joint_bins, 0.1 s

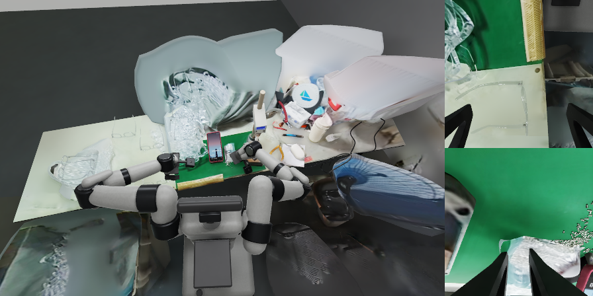R joints -23 46 -41 -108 -117 -57 -19, 440 -130 19, 33 20 -92, -47 88 2, 20. L joints -55 74 -75 -141 -7 59 -57, 311 196 148, 3 3 -100, -100 -3 -3, 89. Camera -188 -24 1273, 48 -2 -88, -4 -100 0

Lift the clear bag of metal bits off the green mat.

125 128 125 129 131 129 126 93 128 128 128 128 128 128 128 253
